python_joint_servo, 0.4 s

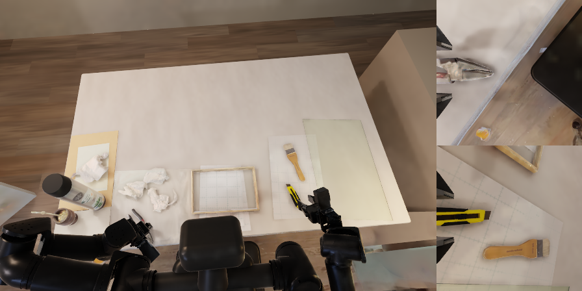R joints 51 -23 -49 -152 -26 66 34, 243 -402 94, 62 17 -76, 26 -97 0, 45. L joints 36 114 -25 -155 -34 33 -45, 176 310 28, 8 7 -99, -61 79 0, 51. Camera 63 -27 1184, 40 -2 -92, -8 -100 -1
right.servo_j([0.890, -0.397, -0.849, -2.647, -0.446, 1.149, 0.599])
right.gripper.move(0.045)
left.servo_j([0.630, 1.997, -0.431, -2.698, -0.594, 0.577, -0.778])
left.gripper.move(0.051)

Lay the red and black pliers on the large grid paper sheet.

right.gripper.move(0.046)
left.servo_j([0.657, 1.973, -0.408, -2.688, -0.607, 0.585, -0.795])
left.gripper.move(0.050)
